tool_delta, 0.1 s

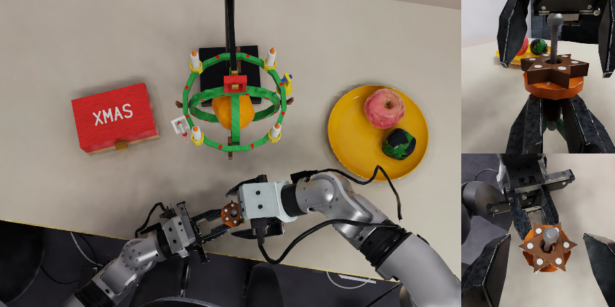R 6 726 75, -80 59 -12, -14 1 99, 60. L 2 759 73, 92 -8 37, 38 -1 -93, 14. Camera 828, 0 97 24, 100 0 0

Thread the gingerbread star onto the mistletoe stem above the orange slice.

R500500487500500500500 L500500500500500500486
